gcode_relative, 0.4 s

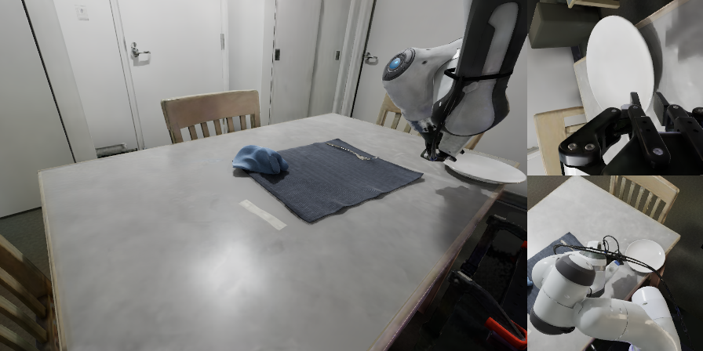R 331 -276 76, -29 -74 -61, 23 56 -79, 22. Camera 190 518 312, 66 -59 -47, -64 -76 5

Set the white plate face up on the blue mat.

G91 G1 X-4.3 Y-12.2 Z-29.6 A0.0 B0.0 C0.0 S22.6
